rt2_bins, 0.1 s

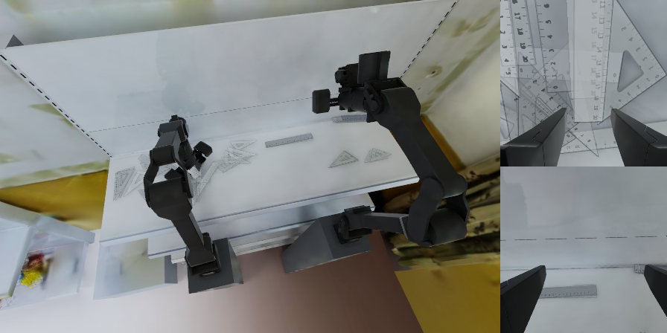R 362 -239 279, 78 -1 -63, -2 -100 0, 86. L 325 249 27, -4 -2 -100, 67 -74 -1, 37. Camera -85 118 754, 47 -10 -87, -21 -98 0

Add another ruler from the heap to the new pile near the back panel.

0 128 128 128 128 128 128 1 128 128 127 128 128 128 143
